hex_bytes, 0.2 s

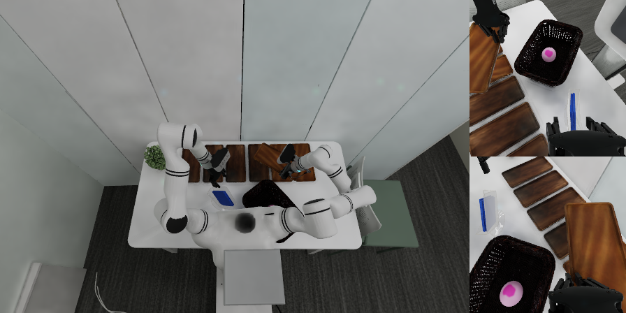R 219 1125 490, -31 93 18, 52 1 86, 6. L -82 1076 433, 32 93 -18, -49 0 -87, 49. Camera 1305, -1 89 46, 100 2 0

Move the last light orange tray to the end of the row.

7438DD8427AA7EF8E5FFF76786F8227CA80886730B
